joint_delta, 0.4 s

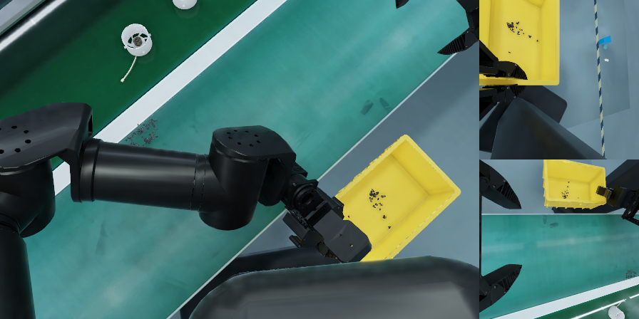R joints -69 -63 75 -83 -12 -13 86, 434 -305 114, -20 35 -91, 88 47 -1, 94. L joints 115 163 71 -112 14 25 -46, 108 -135 -23, -49 -37 -79, -54 84 -6, 4. Camera 161 31 755, 17 -3 -99, -16 -99 0

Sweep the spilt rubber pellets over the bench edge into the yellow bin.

R499504497519494489503500 L434467591367575601453496
